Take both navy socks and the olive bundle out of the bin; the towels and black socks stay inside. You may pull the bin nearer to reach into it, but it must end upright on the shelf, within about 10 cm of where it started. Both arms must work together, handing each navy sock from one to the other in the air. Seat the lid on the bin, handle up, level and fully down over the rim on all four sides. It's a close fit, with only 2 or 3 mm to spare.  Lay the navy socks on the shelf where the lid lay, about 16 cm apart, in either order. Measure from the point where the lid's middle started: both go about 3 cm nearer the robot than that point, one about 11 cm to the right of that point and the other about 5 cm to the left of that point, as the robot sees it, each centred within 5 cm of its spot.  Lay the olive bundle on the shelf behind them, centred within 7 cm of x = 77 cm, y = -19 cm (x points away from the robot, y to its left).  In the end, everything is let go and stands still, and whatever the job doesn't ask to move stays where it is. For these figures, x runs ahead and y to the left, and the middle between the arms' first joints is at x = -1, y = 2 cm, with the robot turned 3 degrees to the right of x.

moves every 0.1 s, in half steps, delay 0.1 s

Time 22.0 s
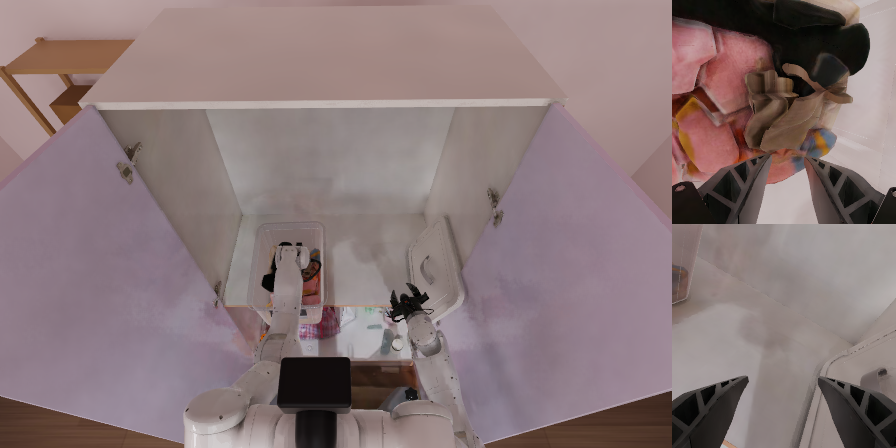C551 R557778397480537591587463534051e575743261 L462780427501588548502452588024e457732319

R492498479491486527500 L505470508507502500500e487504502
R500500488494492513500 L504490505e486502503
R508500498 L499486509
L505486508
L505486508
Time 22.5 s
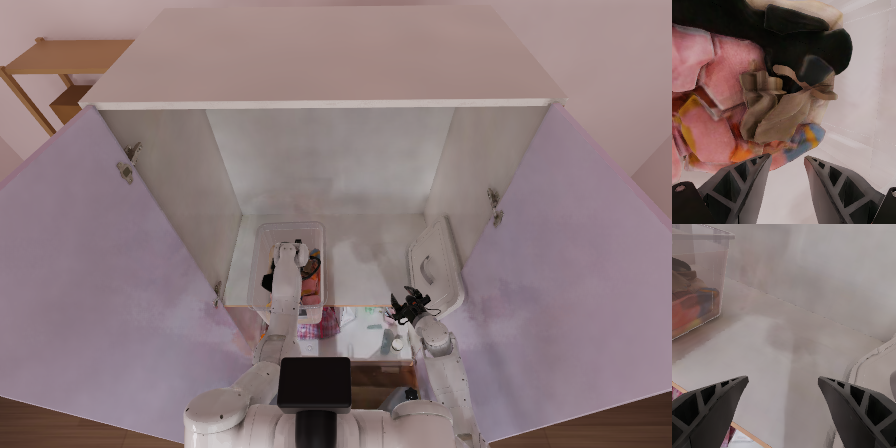C551 R556778394468538587588478542051e577741260 L462776427501587549502451587024e456733318

L503486507
L503486507
L505486508
L505488508
L503486507
L503486507
L505488508
L505488508
L503488507
L499508509509500501540
L494530510514500499540
L490546505514500499540
L490544505515500498521
L492542505515502498508
